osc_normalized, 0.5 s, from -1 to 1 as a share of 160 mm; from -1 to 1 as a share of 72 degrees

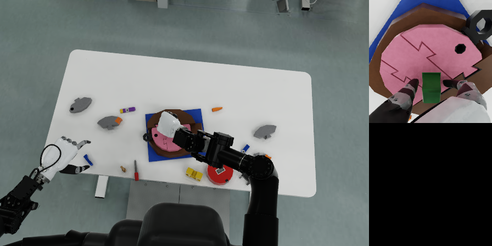R 453 44 61, 16 -12 -98, 55 83 -1, 36, tips 15 124 189, 17 178 205, -4 127 155, -24 136 149, -45 144 144. L 296 331 179, 25 -64 -72, 94 -1 34, 75, tips -1 89 200, -2 193 212, 23 124 157, 41 135 149, 59 146 140. Camera 66 -23 1223, 34 1 -94, 9 -100 2

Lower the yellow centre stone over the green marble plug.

[-0.013, 0.001, 0.104, 0.001, 0.001, -0.002, 0.14, 0.000, 0.000, 0.000, 0.000, 0.000, 0.000, 0.000, 0.000, 0.000, 0.000, 0.000, 0.000, 0.000, 0.000, 0.000, 0.098, 0.001, 0.075, -0.036, 0.020, 0.029, -0.64, 0.000, 0.000, 0.000, 0.000, 0.000, 0.000, 0.000, 0.000, 0.000, 0.000, 0.000, 0.000, 0.000, 0.000, 0.000]
